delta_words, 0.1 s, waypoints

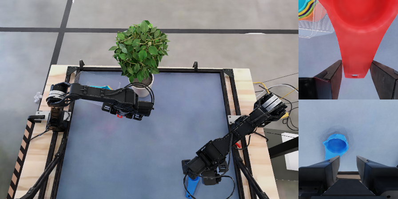R 243 952 95, 6 97 -24, 100 -5 6, 29. L -127 917 369, -21 94 25, 95 26 -19, 33. Camera 1035, 1 90 43, 100 -1 0

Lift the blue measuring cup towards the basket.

R right 2 down 8 near 2 tipaway 0 open 1 L left 69 up 20 away 24 tipnear 5 cw 32 tipleft 6 close 33
